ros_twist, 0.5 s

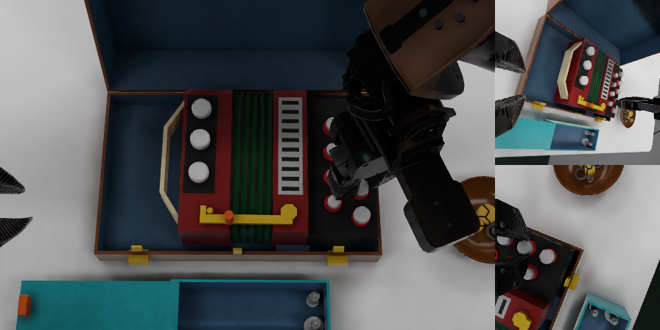R 440 -111 75, 0 -1 -100, -40 91 -1, 18. L 380 248 154, 24 -70 -68, -95 -32 0, 29. Camera 159 0 861, 36 2 -93, 3 -100 -1

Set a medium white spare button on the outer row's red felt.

right_twist: {linear: {x: -0.001, y: -0.001, z: -0.002}, angular: {x: 0.01, y: 0.00, z: -1.20}}
right_gripper: {position: 0.006}
left_twist: {linear: {x: 0.000, y: 0.000, z: 0.000}, angular: {x: 0.00, y: 0.00, z: 0.00}}
left_gripper: {position: 0.030}
